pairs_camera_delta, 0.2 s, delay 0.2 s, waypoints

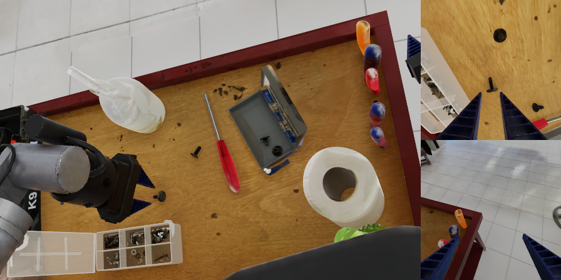R 331 -170 679, -7 -56 83, 84 -48 -25, 103. L -121 106 942, 39 23 89, 21 -97 16, 31. Camera 860, -39 -23 -89

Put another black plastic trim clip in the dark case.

L: position x=+10 y=+6 z=+21 rotation rx=-0.2 ry=-0.3 rz=-0.1 grip=+1
